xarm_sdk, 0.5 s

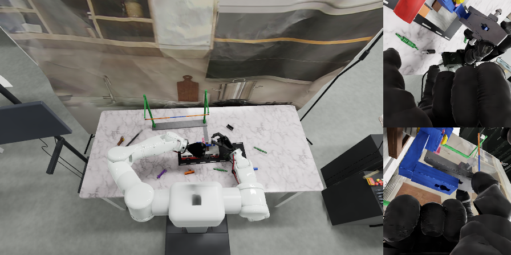R 450 -123 199, -5 91 41, -99 -9 8, 19, tips 5 -147 196, -5 -162 186, -12 -132 120, 20 -127 119, 24 -145 107. L 359 -58 162, -4 -30 -95, -5 -95 30, 48, tips -25 128 213, -16 181 199, -15 134 118, 3 130 110, 11 131 104. Camera -185 2 1382, 52 1 -85, -2 -100 -2
right.set_servo_cartesian([449.5, -122.6, 199.0, 10.7, 65.4, 104.9])
right.set_gripper_position(167)
right.move_thumb(5.4, -146.9, 195.9)
right.move_index(-5.5, -161.8, 185.6)
right.move_middle(-11.7, -132.1, 120.2)
right.move_ring(20.0, -127.1, 119.3)
right.move_little(24.1, -144.6, 107.1)
left.set_servo_cartesian([359.4, -57.7, 161.9, 162.6, 1.3, -3.5])
left.set_gripper_position(426)
left.move_thumb(-25.3, 128.0, 212.9)
left.move_index(-15.8, 180.6, 199.1)
left.move_middle(-14.8, 134.4, 118.0)
left.move_ring(3.3, 130.2, 109.5)
left.move_little(11.1, 131.3, 104.3)

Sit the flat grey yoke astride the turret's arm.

right.set_servo_cartesian([448.7, -125.1, 186.5, 9.9, 65.8, 104.2])
right.set_gripper_position(0)
right.move_thumb(5.2, -147.1, 195.9)
right.move_index(-5.5, -161.9, 185.6)
right.move_ring(20.0, -127.1, 119.4)
left.set_servo_cartesian([359.4, -57.6, 161.9, 162.7, 1.3, -3.4])
left.set_gripper_position(444)
left.move_thumb(-24.9, 128.3, 212.8)
left.move_index(-15.6, 180.3, 199.0)
